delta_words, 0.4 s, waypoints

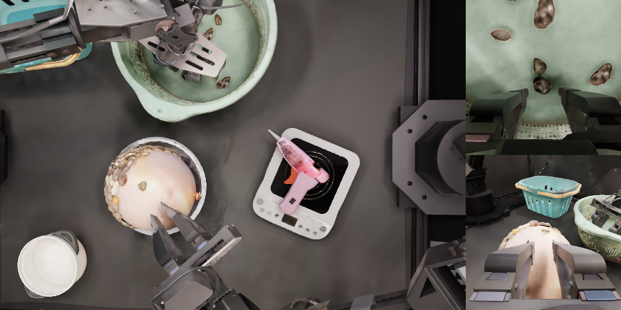R -152 528 -107, -66 22 72, 74 0 68, 20. L -140 659 136, -7 99 -13, 90 0 -45, 35. Camera 689, -8 100 -3, 100 8 0

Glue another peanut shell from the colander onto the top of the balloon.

R near 1 tipaway 0 open 1 L left 2 down 13 near 1 tipleft 1 open 1
